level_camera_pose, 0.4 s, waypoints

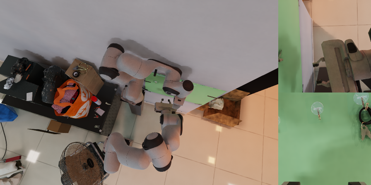R 241 1288 321, 7 16 98, 99 11 -9, 47. L 279 1066 287, -1 100 1, -29 1 -96, 78. Camera 1561, 0 96 29, 100 0 0
R560822330507516598599511491047 L570767322499600501471501404078

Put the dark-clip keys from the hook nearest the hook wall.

R577810330528499596596500472048
